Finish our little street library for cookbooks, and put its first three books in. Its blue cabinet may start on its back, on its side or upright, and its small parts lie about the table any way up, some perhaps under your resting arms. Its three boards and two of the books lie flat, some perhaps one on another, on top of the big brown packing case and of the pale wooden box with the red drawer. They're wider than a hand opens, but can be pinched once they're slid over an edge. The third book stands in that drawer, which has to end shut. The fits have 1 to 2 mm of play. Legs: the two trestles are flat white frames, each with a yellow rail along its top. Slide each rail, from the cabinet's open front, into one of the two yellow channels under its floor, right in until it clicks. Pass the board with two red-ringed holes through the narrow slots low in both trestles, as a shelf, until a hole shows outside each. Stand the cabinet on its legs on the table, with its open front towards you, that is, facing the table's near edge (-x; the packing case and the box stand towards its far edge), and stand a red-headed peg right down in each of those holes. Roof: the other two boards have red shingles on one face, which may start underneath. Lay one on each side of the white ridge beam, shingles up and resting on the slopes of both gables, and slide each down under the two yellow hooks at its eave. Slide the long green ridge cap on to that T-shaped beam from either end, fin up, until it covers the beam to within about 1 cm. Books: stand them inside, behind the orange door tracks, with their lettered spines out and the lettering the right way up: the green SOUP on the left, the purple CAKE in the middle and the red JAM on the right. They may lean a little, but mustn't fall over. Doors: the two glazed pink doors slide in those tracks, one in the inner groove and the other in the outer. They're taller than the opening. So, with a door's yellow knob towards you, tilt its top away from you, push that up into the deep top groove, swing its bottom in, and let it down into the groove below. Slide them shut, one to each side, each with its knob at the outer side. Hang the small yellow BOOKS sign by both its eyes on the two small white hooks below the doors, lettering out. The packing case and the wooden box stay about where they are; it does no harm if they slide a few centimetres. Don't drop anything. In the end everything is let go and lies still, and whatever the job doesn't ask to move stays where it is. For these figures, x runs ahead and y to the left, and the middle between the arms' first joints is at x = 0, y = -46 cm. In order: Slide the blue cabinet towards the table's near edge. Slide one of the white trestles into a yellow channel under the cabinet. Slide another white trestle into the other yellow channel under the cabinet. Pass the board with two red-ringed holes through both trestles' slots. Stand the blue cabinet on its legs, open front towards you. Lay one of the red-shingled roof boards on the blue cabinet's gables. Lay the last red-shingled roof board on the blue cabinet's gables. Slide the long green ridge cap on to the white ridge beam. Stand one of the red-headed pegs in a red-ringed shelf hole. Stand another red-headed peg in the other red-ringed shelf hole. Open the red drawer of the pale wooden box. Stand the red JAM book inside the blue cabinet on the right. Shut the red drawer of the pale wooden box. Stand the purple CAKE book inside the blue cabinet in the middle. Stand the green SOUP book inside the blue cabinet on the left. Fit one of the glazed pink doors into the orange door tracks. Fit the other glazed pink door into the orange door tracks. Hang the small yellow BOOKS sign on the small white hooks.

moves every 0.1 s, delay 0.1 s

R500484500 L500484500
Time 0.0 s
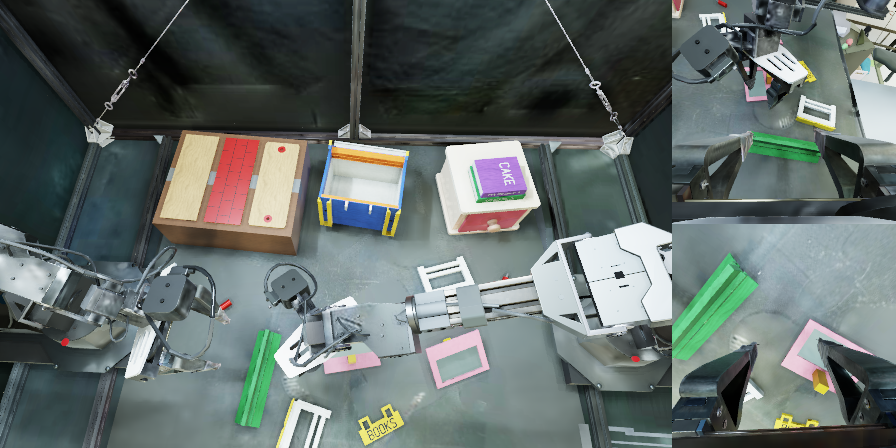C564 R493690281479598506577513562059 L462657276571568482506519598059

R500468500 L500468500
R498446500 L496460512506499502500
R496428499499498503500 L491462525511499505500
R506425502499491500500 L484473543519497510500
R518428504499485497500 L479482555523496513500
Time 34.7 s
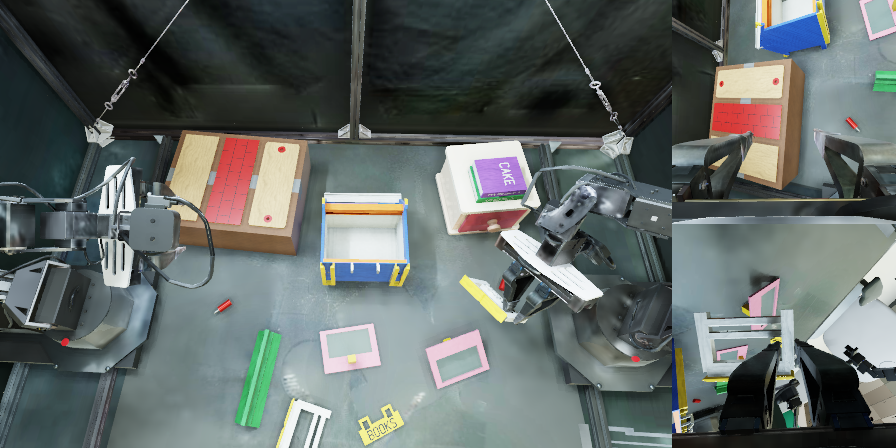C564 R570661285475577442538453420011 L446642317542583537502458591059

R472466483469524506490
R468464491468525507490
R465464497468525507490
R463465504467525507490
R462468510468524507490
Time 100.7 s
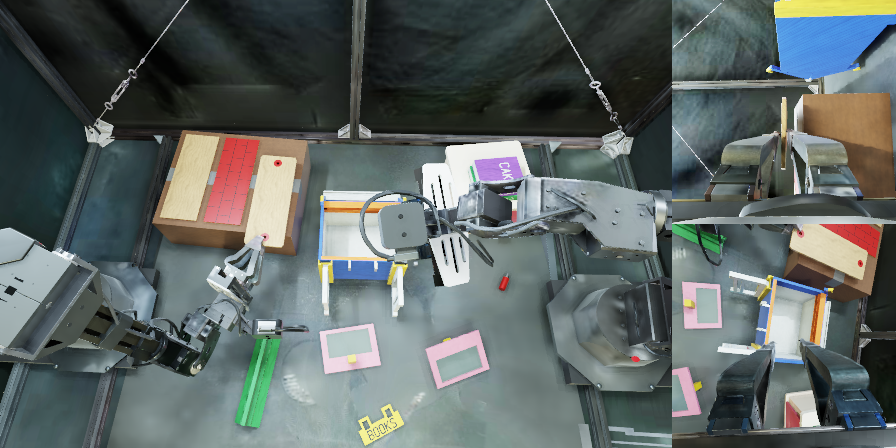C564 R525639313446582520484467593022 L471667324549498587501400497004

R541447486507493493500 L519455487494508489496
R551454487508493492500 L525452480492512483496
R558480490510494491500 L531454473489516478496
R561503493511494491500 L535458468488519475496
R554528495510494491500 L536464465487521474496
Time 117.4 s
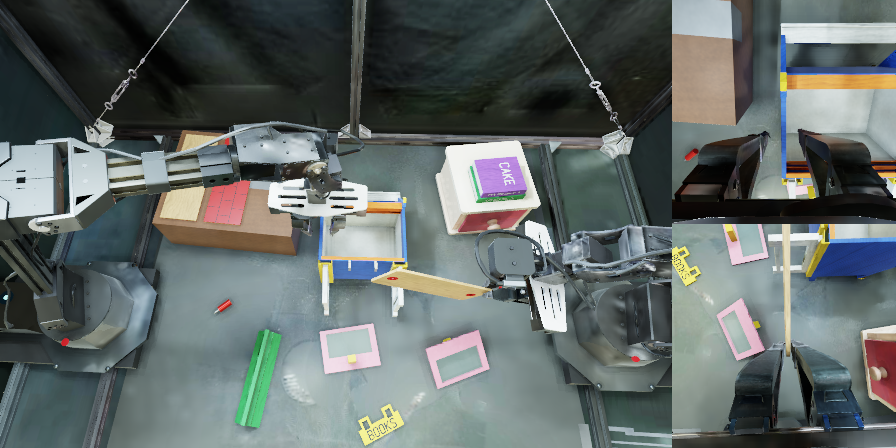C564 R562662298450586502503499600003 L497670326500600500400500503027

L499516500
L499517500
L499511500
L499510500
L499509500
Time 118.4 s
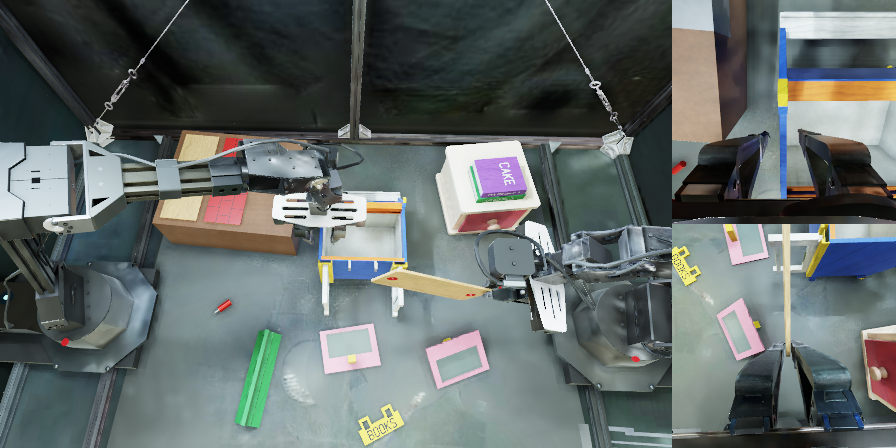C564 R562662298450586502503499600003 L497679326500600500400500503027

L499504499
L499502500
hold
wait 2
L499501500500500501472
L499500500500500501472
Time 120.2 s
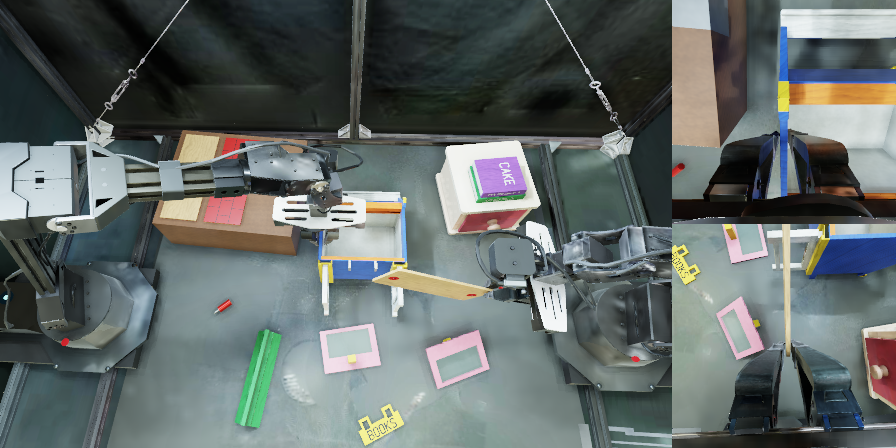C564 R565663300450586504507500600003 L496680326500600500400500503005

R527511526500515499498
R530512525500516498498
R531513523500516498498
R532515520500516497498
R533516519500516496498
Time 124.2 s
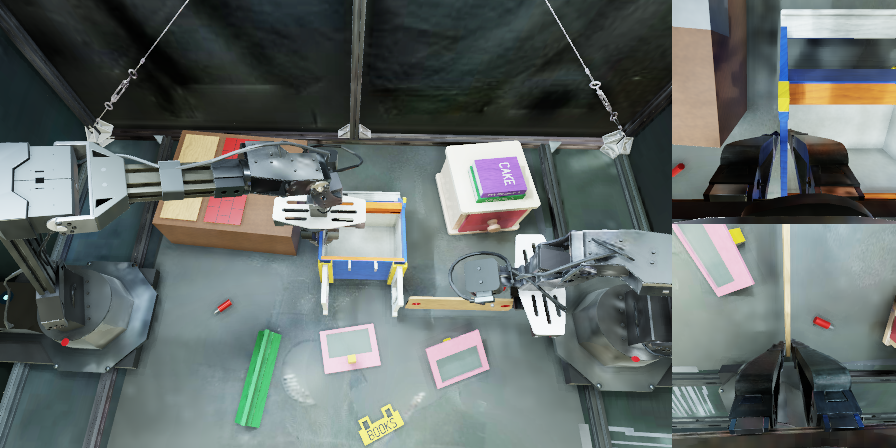C564 R580676297500600499503501600003 L496680326500600500400500503005

R492499501
R494500500
R497500500
hold
hold
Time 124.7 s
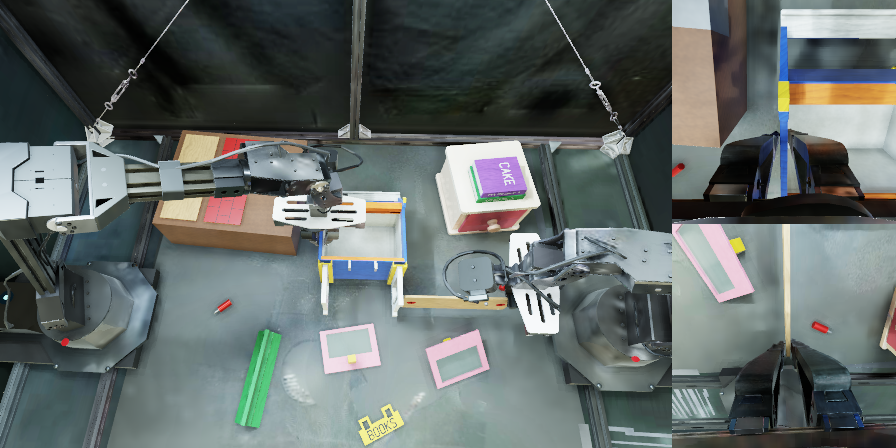C564 R577676298500600499503501600003 L496680326500600500400500503005

hold
R498500500
R496500500
R495500499
R495500499
R495500498
R495500497
R494500497
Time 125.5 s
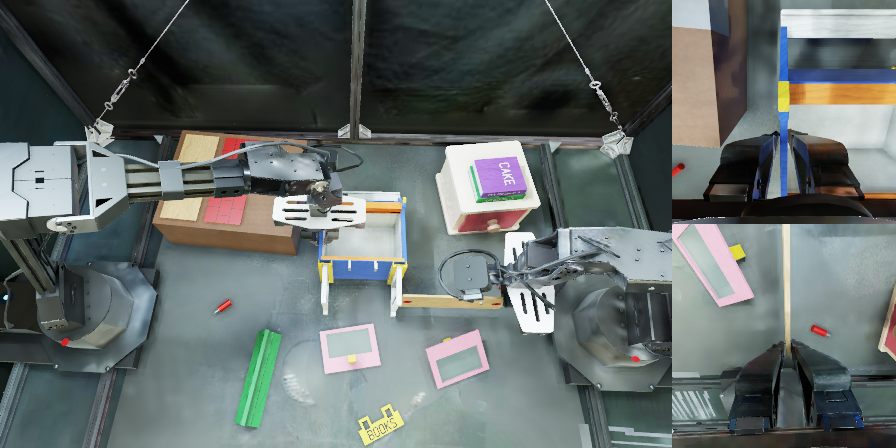C564 R576676298500600499503501600003 L496680326500600500400500503005

R494500498
R494500499
R495500499
R495500499
R494500499
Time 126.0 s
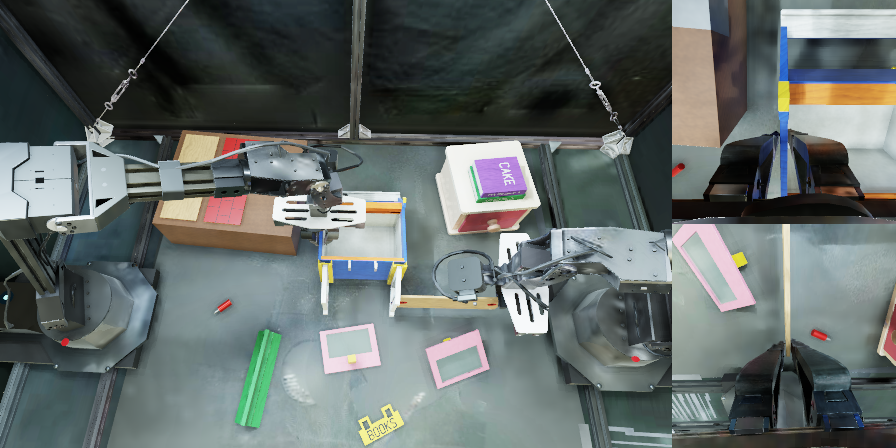C564 R573676298500600499502501600003 L496680326500600500400500503005

R494500499
R495500499
R497500499
R499500498
hold
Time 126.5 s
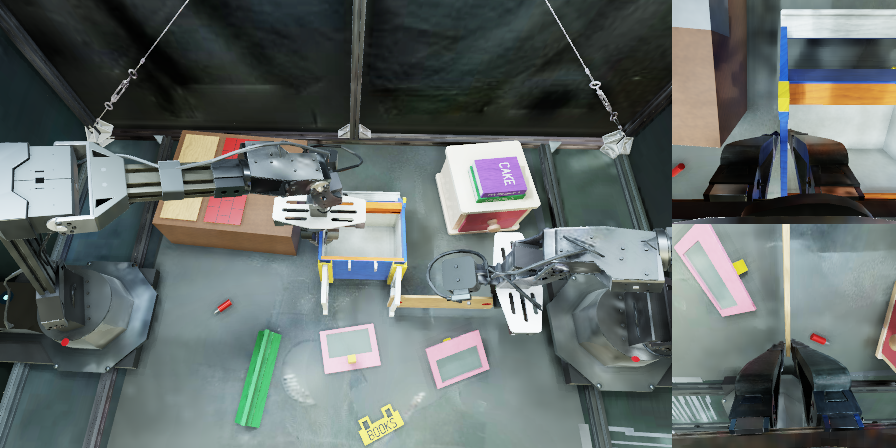C564 R572676298500600499502501600003 L496680326500600500400500503005

hold
hold
hold
hold
hold
hold
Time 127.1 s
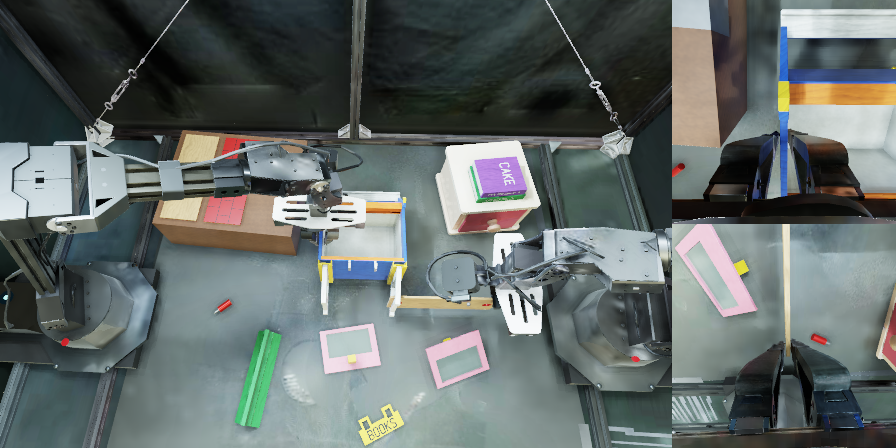C564 R572676298500600499503501600003 L496680326499600500400500503005

hold
R497500500
R494500500
R493499500499500501498
R492499500
R491499500
R492499500
R492500500
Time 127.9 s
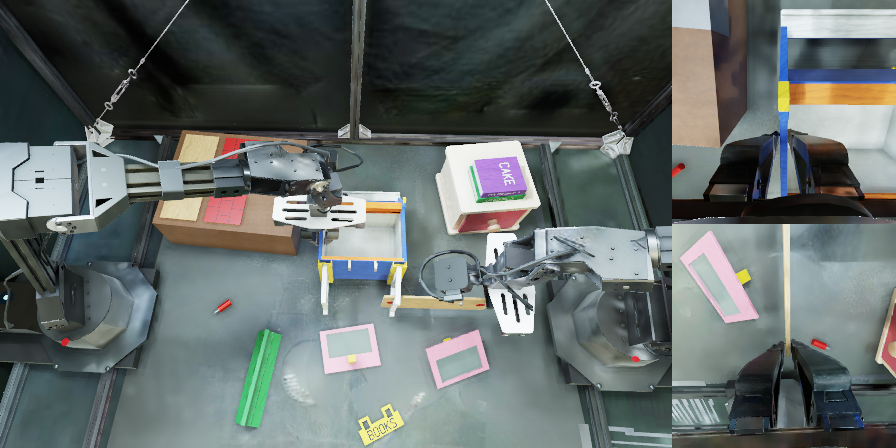C564 R569676298499600498503502600003 L496680326499600500400500503005

R491500500
R492499500
R492499500
R491499500
R492499499
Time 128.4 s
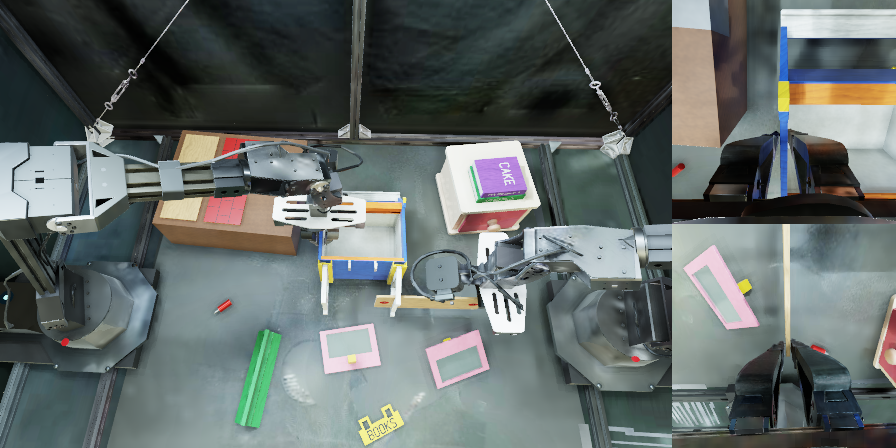C564 R565676298500600498502502600003 L496680326499600500400500503005

R492499499
R491499500
R492499500
R492499500
R491499499
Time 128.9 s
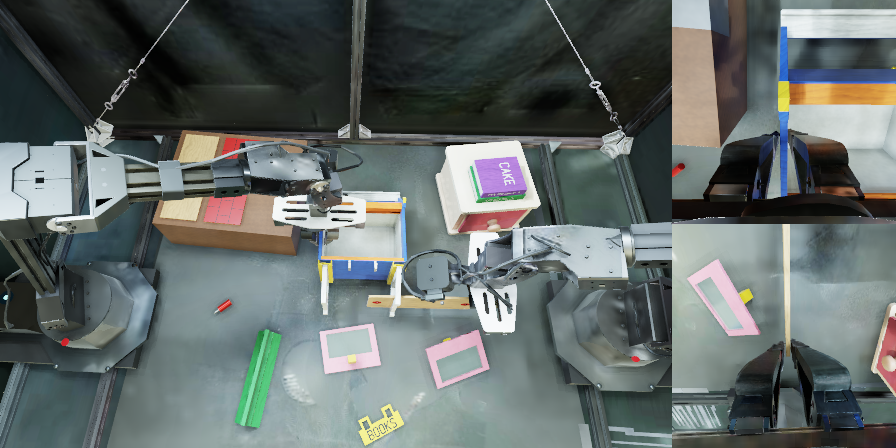C564 R562676298500600498502502600003 L496680326499600500400500503005

R492499500
R492499500
R491499500
R492499499
R492499499
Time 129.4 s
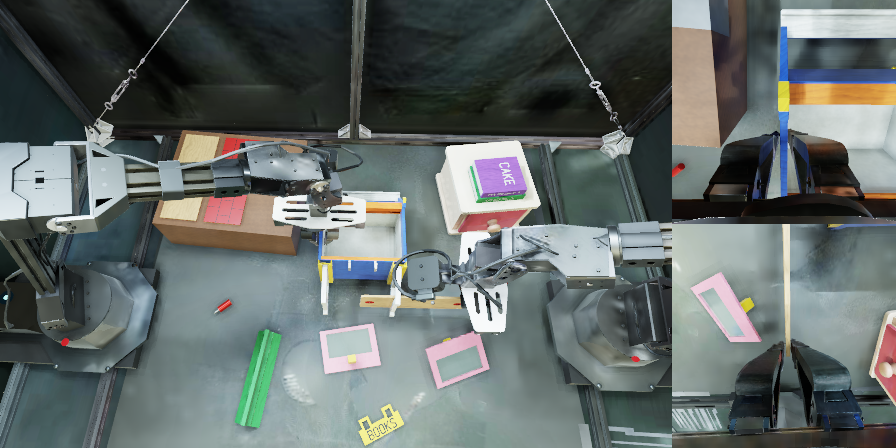C564 R559676298500600498502502600003 L496680326499600500400500503005

R492499499
R492499499
R492499500
R492499500
R493499500
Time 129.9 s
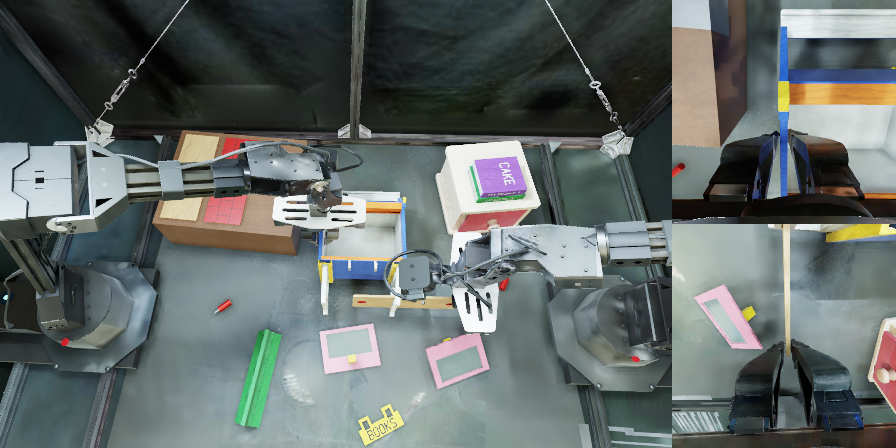C564 R556676298499600498502502600003 L496680326499600500400500503005

R492499500
R492499499
R493499499
R493499499
R492499500
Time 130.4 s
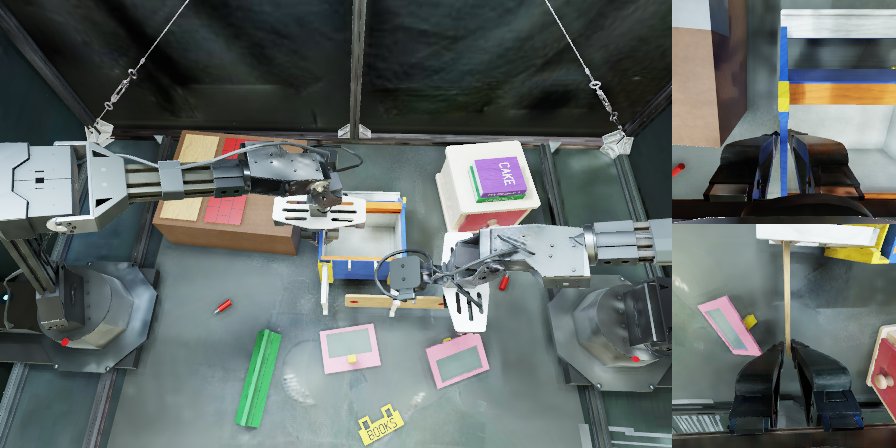C564 R552676298499600498503502600003 L496680326499600500400500503005

R493499499
R493499499
R493499499
R493498499500501500498
R493498499
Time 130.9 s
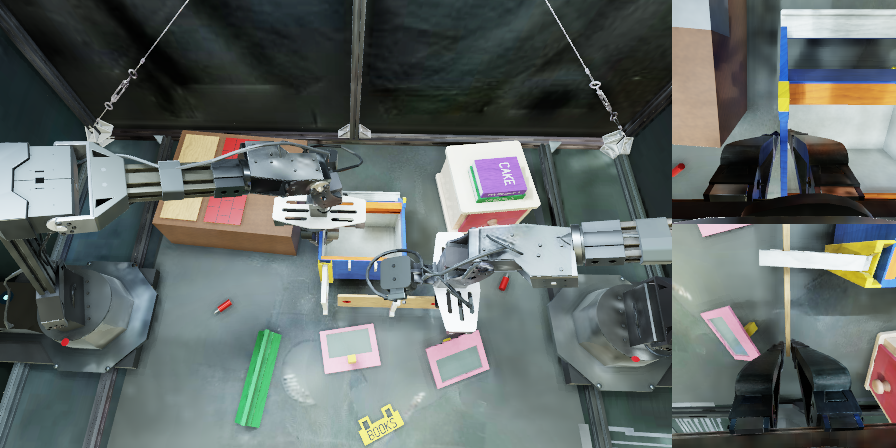C564 R549676298499600498503502600003 L496680326499600500400500503005

R492499500
R493499500
R496499500
R498499500
hold
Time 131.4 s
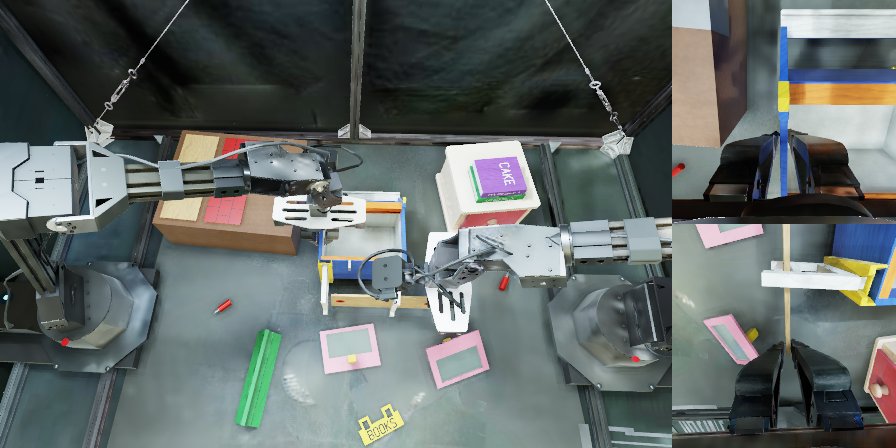C564 R546676298499600498503502600003 L496680326499600500400500503005

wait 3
R499499500
R497499499499501500498
R496499500
R495498500
R495498501
R495498500499499500498
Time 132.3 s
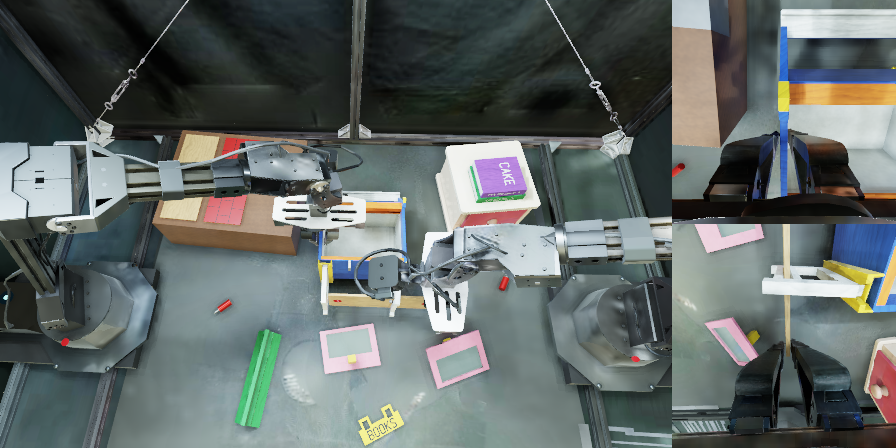C564 R545676298500600498504502600003 L496680326499600500400500503005

R495499501
R495499501499498501498
R495499501
R494498501
R494498501
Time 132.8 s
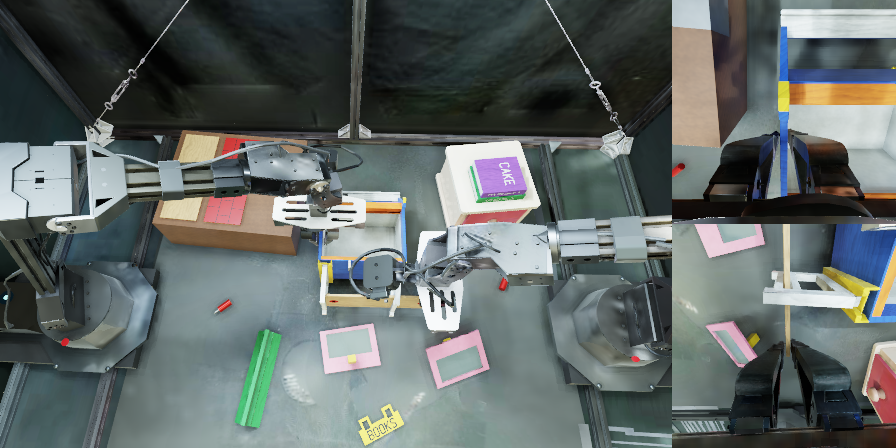C564 R543676298500600497503503600003 L496680326499600500400500503005

R494499501
R495499500
R495499500500501500498
R495498500
R495498500
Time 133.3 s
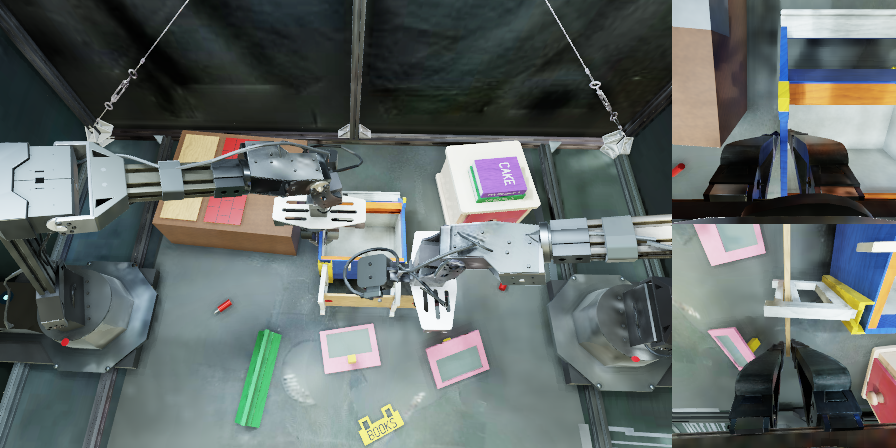C564 R541676298500600497503503600003 L496680326499600500400500503005

R497499501
R498499500
R499498500
hold
R497499500
R494499501
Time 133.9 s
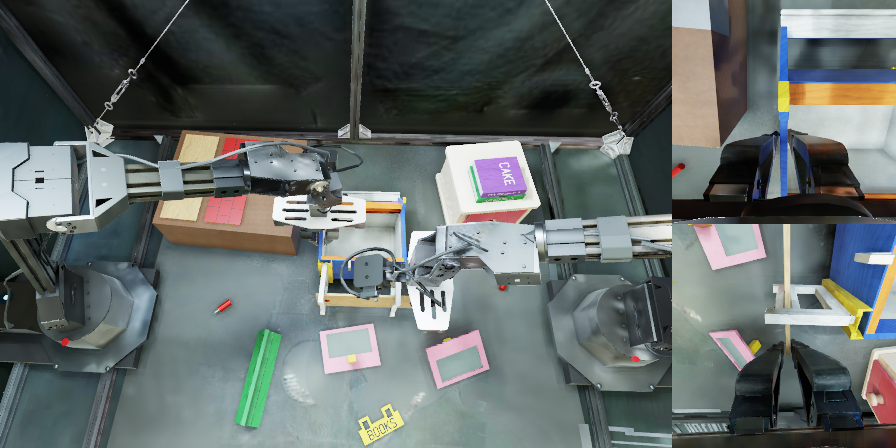C564 R540676298500600497503503600003 L496680326499600500400500503005

R493499500
R492498500
R492498500
R492498500
R494498500
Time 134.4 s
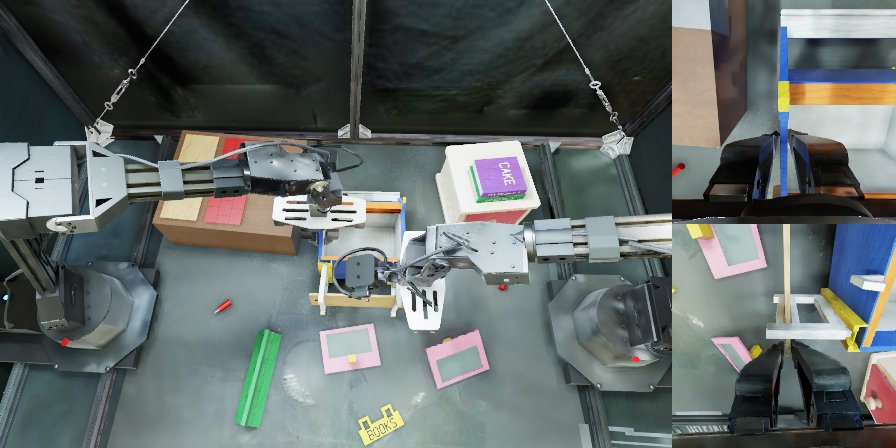C564 R537676298500600497503503600003 L496680326499600500400499503005

R497498500
hold
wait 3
R500499501500500501514
R500499501500500501514
R501499500500500500511
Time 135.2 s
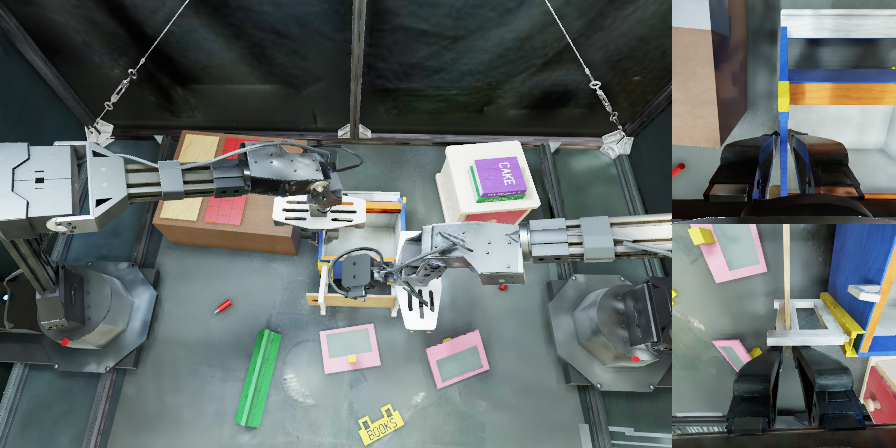C564 R535676298500600497503503600010 L496680326499600500400499503005

R501499500
hold
hold
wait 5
R500485501
R500471501
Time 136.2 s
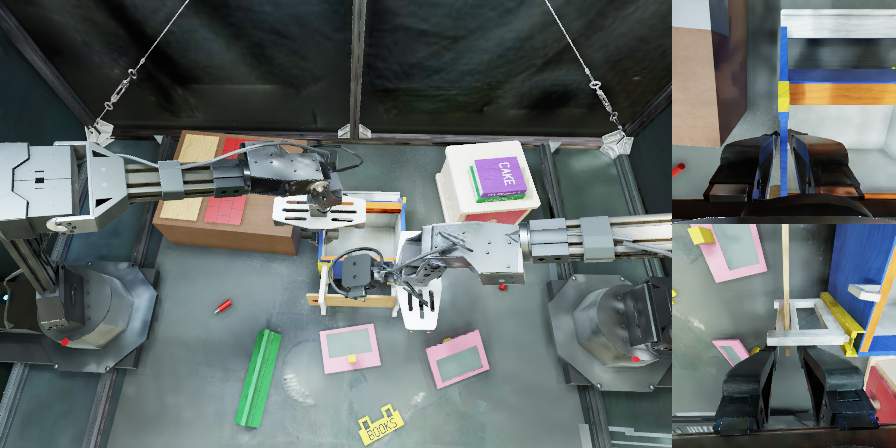C564 R536675298500600497503503600016 L496680326499600500400499503005

R503461499
R506460497
R518458488500499502500 L500490499
R528457479 L500480499
R539455473501499503500 L501472496508500500495
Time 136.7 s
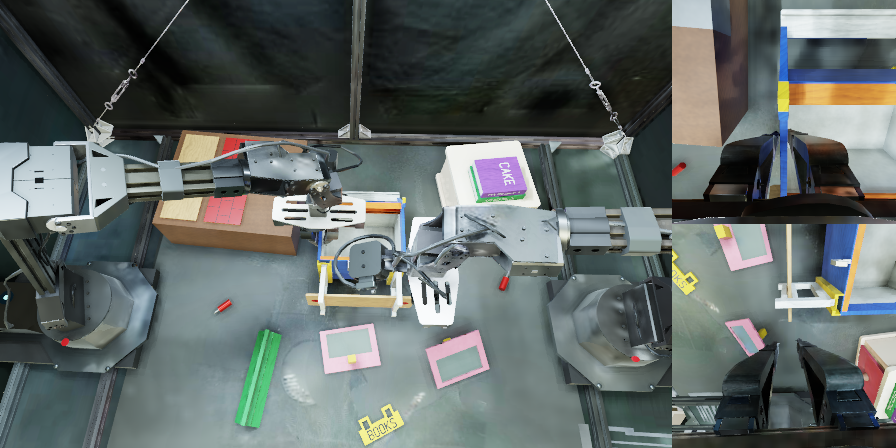C564 R539659296499600497503503600016 L496680326498600499400498503005

R547458471 L504466495516500498495
R553460472502499501500 L507463489525501497495
R556463475502499501500 L506463483530502498495
R558464479502499502500 L504468482534503499495
R558466482501500503500 L502471483535503499495
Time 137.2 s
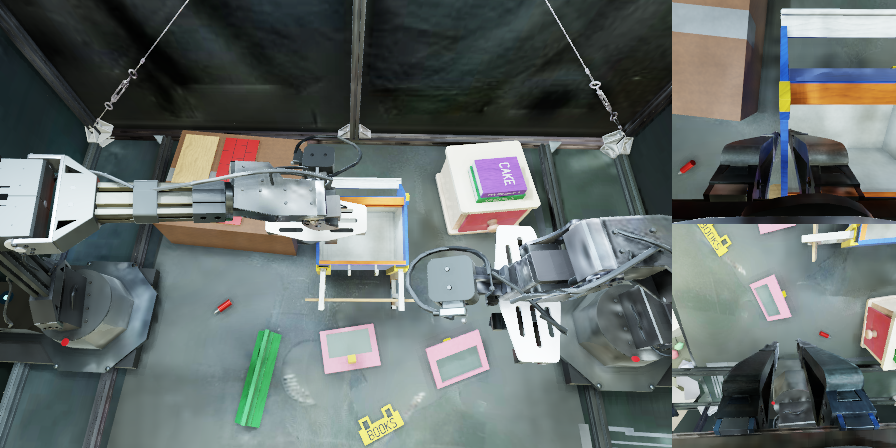C564 R558637283492600499503501600016 L495668323497596529400497500005

R551463485501501506500 L502476485535502499495
R543460485500501508500 L502478486535502499495
R499471488500501509500 L502483486536502500495
R458483490499501509500 L502489487536502501495
R432502500500502506500 L501495485536501502495
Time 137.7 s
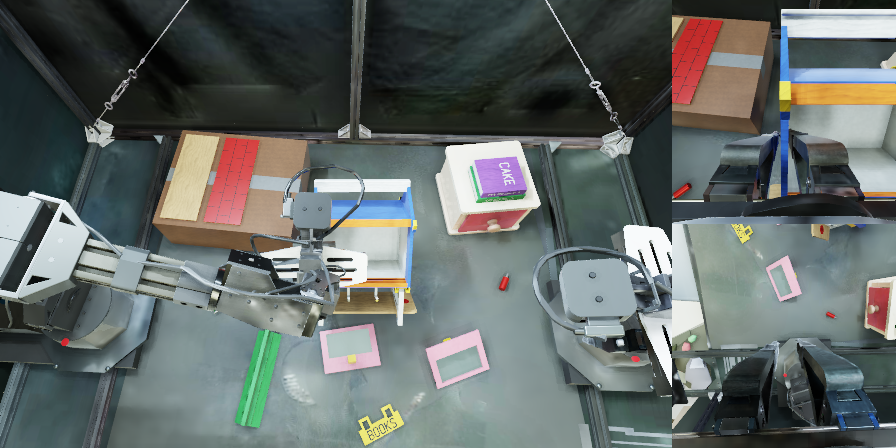C564 R572620276478598499503502600016 L495660316499570572400499500005

R425513507500502505500 L502497485536501502495
R427523516501502504500 L501501484537501501495
R429527522501503504500 L502503484537502501495
R434530529501503504500 L501507483537501501495
R438533535501503503500 L501510482537501501495
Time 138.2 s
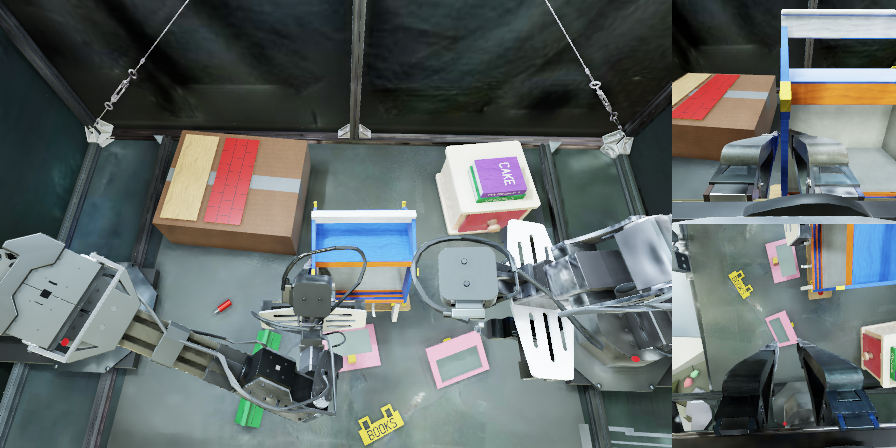C564 R541627282469595500505502600016 L495661309498520598400497499005

R460523525 L501506487525501500495
R480513514 L503500492512502499495
R493505503 L504496497505502498495
R496503501 L503496498503501498495
R497503502 L503497498502501498495
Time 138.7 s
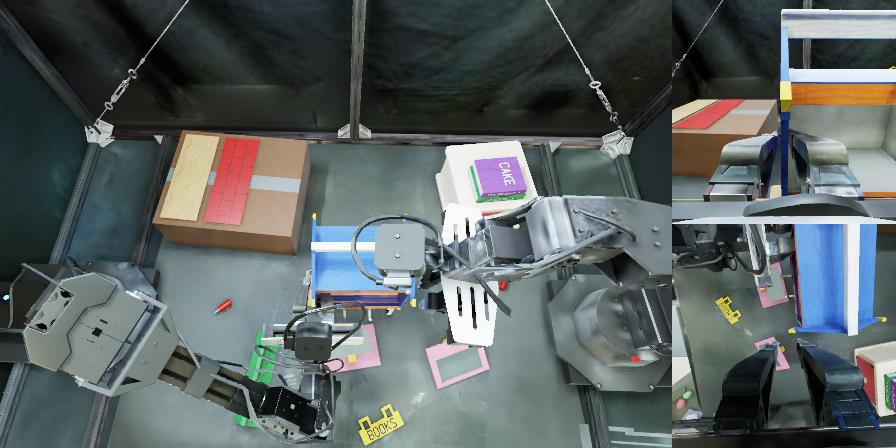C564 R532632288468595501508501600016 L494664307499500600400496499005

R497503502 L502497497
R497504502 L502497498
R497503502 L502497498
R497504502 L503497498
R497504502 L502497498
R497504502 L502497498
R497504502 L502497498
R497504502 L502497498
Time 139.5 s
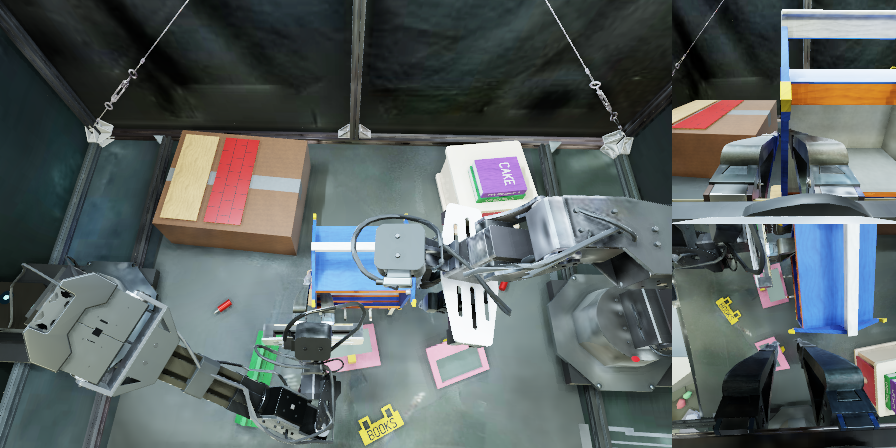C564 R532632288468595501507501600016 L495663307499500600400497499005

R498503501 L502497498
R498502502 L502498498
R499500502 L502498498
L501499498
hold
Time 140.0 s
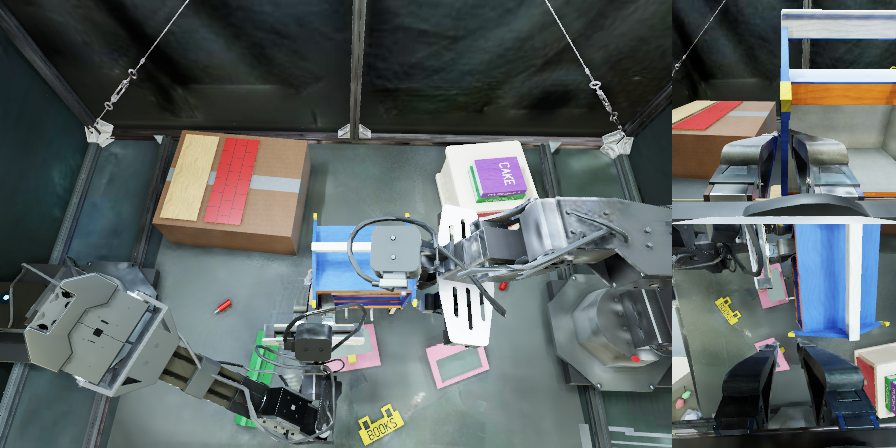C564 R531633289468595501507501600016 L495663306500499600400498499005

hold
hold
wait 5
L499503500
L499506500
L499508500
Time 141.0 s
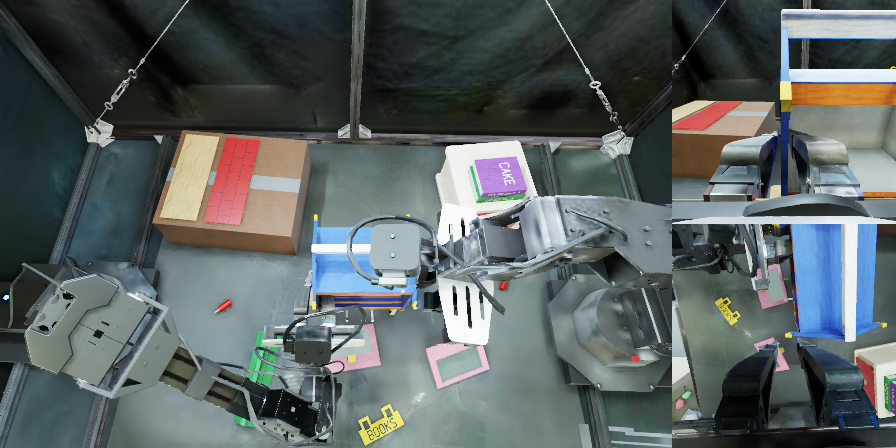C564 R531633289468595501507501600016 L495663306500499600400498500005

L499509500499500500495
L498510500
L498509499499500499495
L498510499
L498510500499500500495
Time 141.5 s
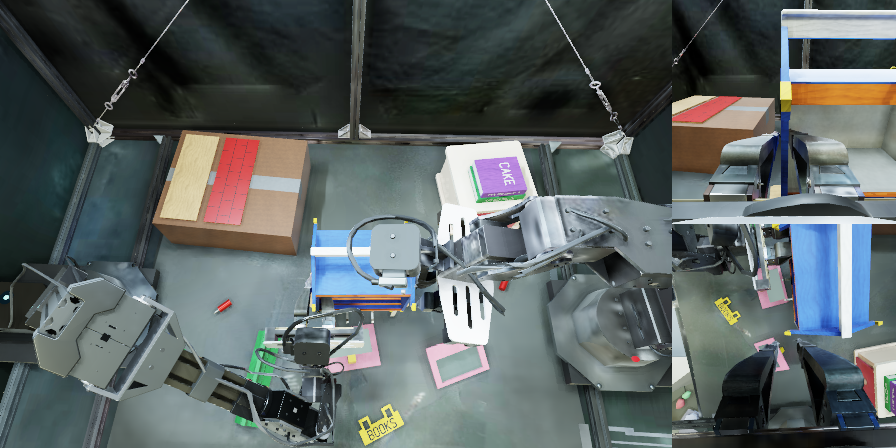C564 R531633289468595501507501600016 L495666306500499600400500500005

L498510500
L498507500
L499504500
L499504500
L498503500
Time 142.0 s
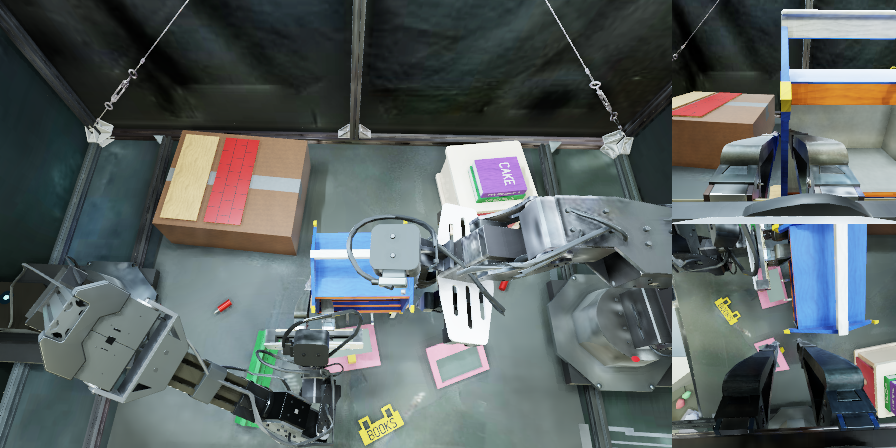C564 R531633289468595501507501600016 L495668306500499600400501500005

L498503500
L499503500
L499503500
L499503500
L498503500
L499503500
L499503500
L498503500
L498503500
L498503500
L499503500
L499503500
L499503500
L499503500
L499503500
L499503500
L499503500
L499503500
L499502500
L500500500
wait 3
L500500500500500500519
L500500500500500500519
L500500500500500500515
hold
hold
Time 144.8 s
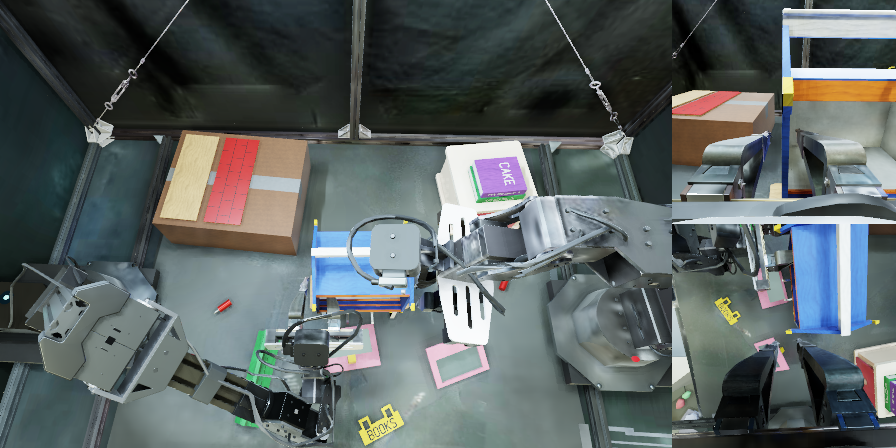C564 R531633289468595501507501600016 L495668306500500600400501500023

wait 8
L500500486
L500500472
L502497459
L502494455
L503474464498499499500
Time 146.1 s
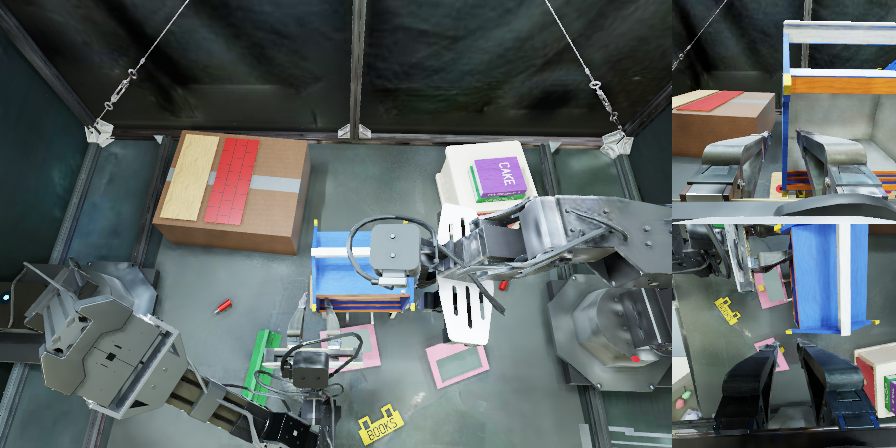C564 R531633289468595501507501600016 L495667295500499600400501500023

L504456472496498498500
L498440494491496494507
L491430512487494491507
R491492507500503502500 L482434532482490489508
R482485513501506504500 L476442547480487489500
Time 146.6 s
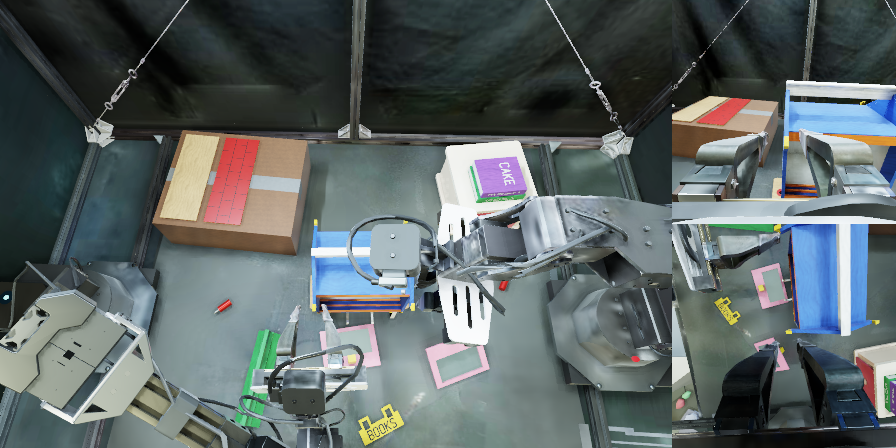C564 R530633289468595501507501600016 L494648291496509600400505495030

R471477526503511507500 L468455557478485489505
R464472534504515509500 L464466560476484489500
R458473544504518511500 L459477559474482487505
R455477550504520512500 L456485560473481487500
R454485557505521513500 L454494555472480485506
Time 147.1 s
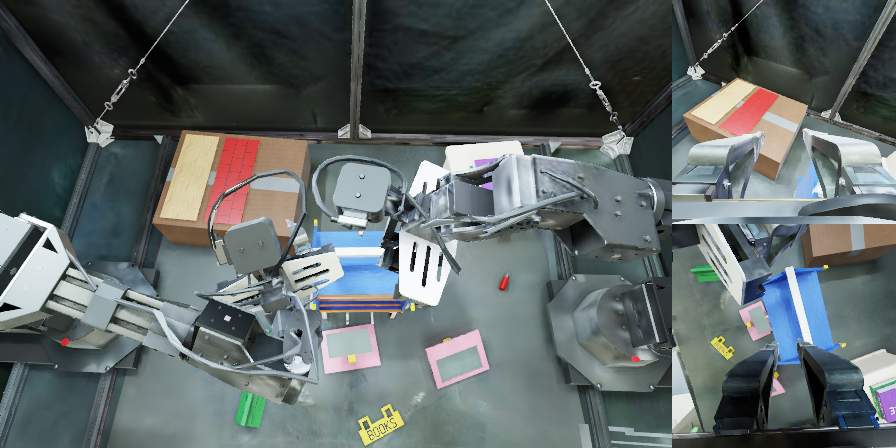C564 R516623302458590512526499597016 L480632315477544587407516467038

R455491560506521514500 L454499551472479483500
R458502561506520515500 L459504543473479482506
R460510561506518515500 L463506538474478481500
R464520560505516515500 L470509534475478480506
R467526558505515514500 L475509533477477479500
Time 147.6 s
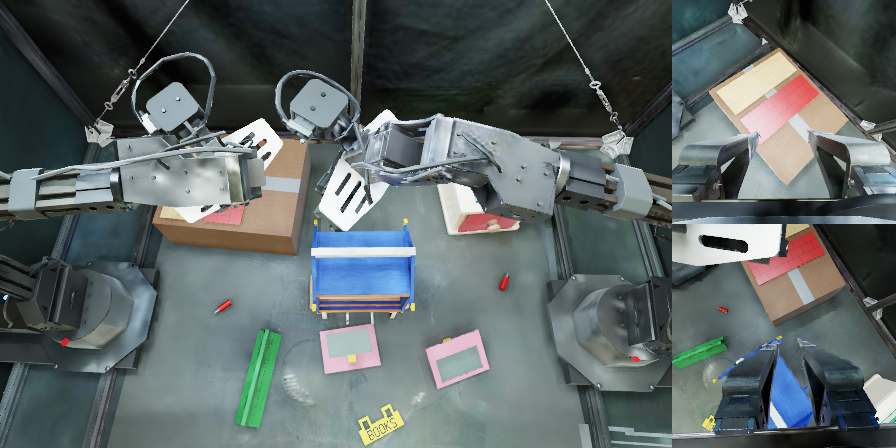C564 R498624328448578533554500584016 L462631336470581551429517431047

R473538554505512513500 L483511534478477478506
R477547550504509512500 L489511536479476477500
R483556541502506511500 L495515545480476477500
R488561535501503511500 L499519554481475478500
R494541520501501506500 L502530557483478482500
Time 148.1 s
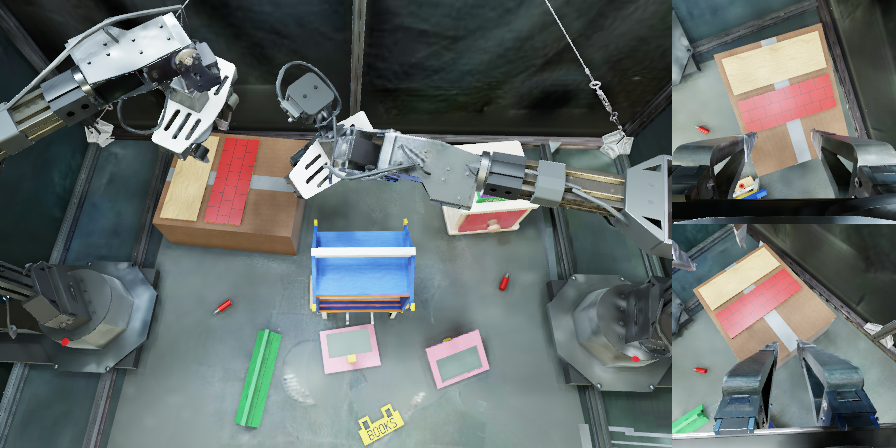C564 R487643349440565546566508575016 L455637353486598512465506407053

R499519509 L502538556485481486500
R502503501 L503544545487487492500
R502500498 L502546536488491496500
R502500498 L502543525490495498500
R502500498 L501538520493497499500
